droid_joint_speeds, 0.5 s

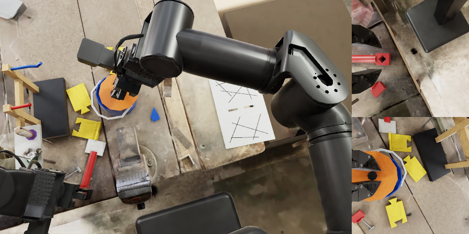R joints -90 -10 80 -74 -88 71 -6, 518 102 123, 22 36 -91, 87 -50 1, 19. L joints -120 71 -131 -124 -41 -60 -49, 279 276 54, 3 -2 -100, 46 89 -1, 43. Camera 206 16 890, 24 -6 -97, -26 -97 0

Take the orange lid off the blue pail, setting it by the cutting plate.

[0.05, -0.49, 0.01, -0.58, -0.30, -0.02, -0.27, 1.00, 0.00, 0.00, 0.00, 0.00, 0.00, 0.00, 0.00, 0.60]
